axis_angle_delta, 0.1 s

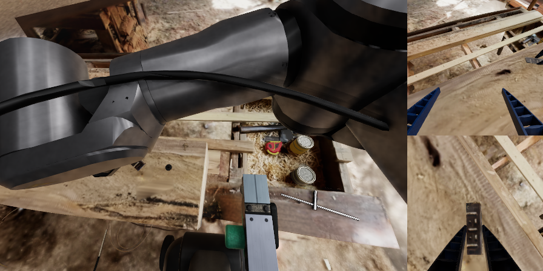R 262 225 223, 20 28 -94, 81 -59 0, 25. L 247 510 326, 70 -40 -59, -48 -88 2, 101. Camera 134 2 599, 46 8 -88, 6 -100 -6

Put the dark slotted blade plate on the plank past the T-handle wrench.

right position: 0.0 0.1 0.3; rotation: 0.80 -0.59 -0.07 0.2; gripper: 0.0
